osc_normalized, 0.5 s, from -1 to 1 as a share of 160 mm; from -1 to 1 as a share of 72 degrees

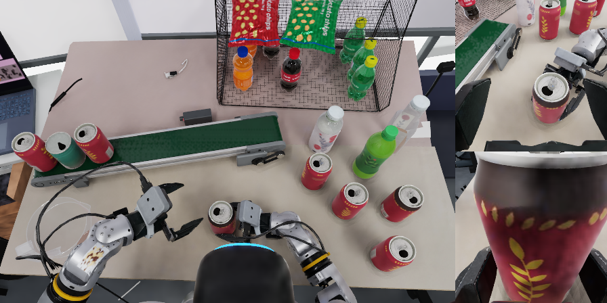R 244 55 37, 8 97 -25, 100 -8 -1, 66. L 230 113 210, 53 -75 -40, -83 -55 -7, 81. Camera 10 -6 853, 47 6 -88, 4 -100 -4

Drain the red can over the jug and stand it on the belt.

[0.103, 0.028, 0.463, 0.018, -0.007, 0.044, -0.22, 0.000, 0.000, 0.000, 0.000, 0.000, 0.000, -1.00]
